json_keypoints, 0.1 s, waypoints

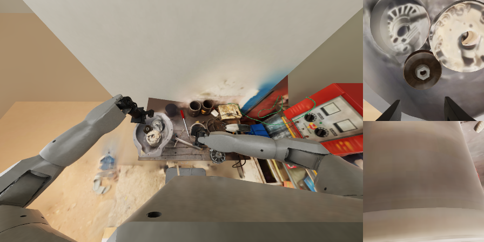R 443 -63 174, 56 -3 -83, 19 98 9, 27. L 463 315 279, 0 -17 -99, -100 0 0, 35. Base. Camera 159 61 908, 44 0 -90, 0 -100 0
{"right": {"points": [375.3, -58.7, 273.0, 438.3, -85.8, 171.8, 447.4, -40.0, 176.1]}, "left": {"points": [462.8, 334.8, 397.7, 435.6, 314.5, 279.5, 490.2, 314.6, 279.5]}, "base": [0.0, 0.0, 0.000]}

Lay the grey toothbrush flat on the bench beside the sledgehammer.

{"right": {"points": [370.9, -54.5, 279.2, 434.6, -81.8, 178.5, 443.8, -35.8, 182.9]}, "left": {"points": [462.7, 335.6, 397.3, 435.7, 314.6, 279.1, 490.1, 314.7, 279.2]}}
